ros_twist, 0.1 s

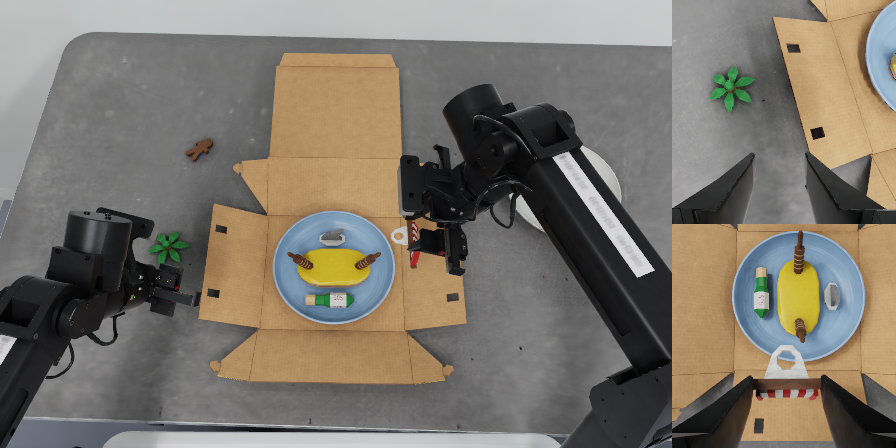R 313 -109 195, 0 42 -91, 100 -1 -1, 43. L 266 235 151, 47 -13 -87, -27 -96 0, 31. Camera -1 -2 848, 45 0 -89, 0 -100 0

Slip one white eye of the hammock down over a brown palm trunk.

right_twist: {linear: {x: 0.040, y: 0.193, z: -0.049}, angular: {x: -0.16, y: 0.01, z: 0.04}}
right_gripper: {position: 0.000}
left_twist: {linear: {x: 0.000, y: 0.000, z: 0.000}, angular: {x: 0.00, y: 0.00, z: 0.00}}
left_gripper: {position: 0.032}
